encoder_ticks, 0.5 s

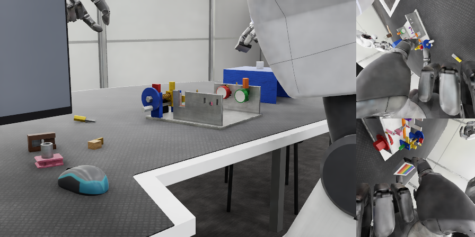R joints 115 -90 -37 127 -45 -11 -30, 382 -217 205, 12 70 -70, -77 52 38, 42, tips -55 -71 198, -53 -124 198, -28 -79 94, -8 -80 88, 11 -86 81. L joints 85 -78 13 89 -68 51 -1, 413 305 264, -43 -50 -75, 87 0 -50, 17, tips -47 85 188, -46 112 189, -26 85 90, -5 87 85, 13 92 75. Camera -397 926 251, 67 -72 -20, -73 -68 0
3351,1029,1625,3494,1539,1924,1708,42,-55,-71,198,-53,-124,198,-28,-79,94,-8,-80,88,11,-86,81,3016,1164,2197,3061,1273,2632,2035,17,-47,85,188,-46,112,189,-26,85,90,-5,87,85,13,92,75

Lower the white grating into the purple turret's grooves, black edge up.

3482,1190,1545,3436,1859,1823,1713,29,-55,-71,198,-53,-124,198,-28,-79,94,-8,-80,88,11,-86,81,3016,1164,2197,3061,1273,2632,2035,19,-47,85,188,-46,111,189,-26,85,90,-5,87,85,13,92,75
